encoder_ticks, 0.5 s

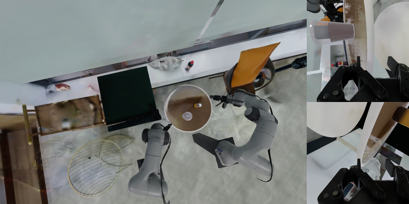R joints -41 90 2 -76 72 113 -104, 494 -487 513, 43 80 -42, -23 55 80, 57. L joints -23 100 -1 -106 -144 84 106, 285 45 471, 48 -84 -26, -11 24 -97, 62. Camera 441 215 2034, 9 -2 -100, -23 -97 0
1580,3077,2067,1183,2865,3338,861,57,1787,3181,2040,841,409,3003,3256,62

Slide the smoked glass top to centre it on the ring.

1580,3077,2067,1183,2865,3338,861,57,1781,3188,2048,805,415,2964,3282,62
